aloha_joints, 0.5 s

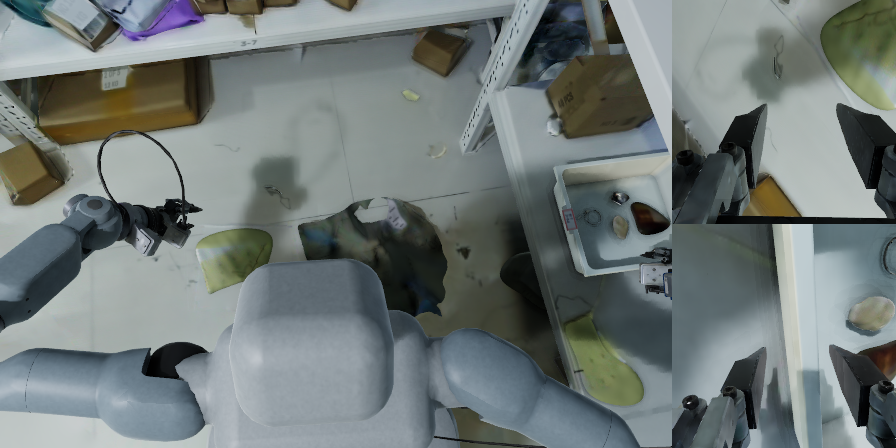R joints 21 -33 -66 90 -5 34 -54, 203 -700 408, 36 0 -93, 93 1 36, 44. L joints -83 -11 146 -112 8 -17 27, 407 290 347, 32 -41 -85, -65 56 -51, 45. Camera -40 -23 1554, 32 -1 -95, -7 -100 -1
[-1.454, -0.200, 2.550, -1.947, 0.138, -0.295, 0.473, 0.44, 0.370, -0.577, -1.155, 1.564, -0.082, 0.601, -0.946, 0.43]

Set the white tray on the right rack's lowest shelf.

[-1.454, -0.200, 2.550, -1.947, 0.138, -0.295, 0.473, 0.44, 0.407, -0.904, -1.134, 1.883, -0.046, 0.379, -0.776, 0.44]
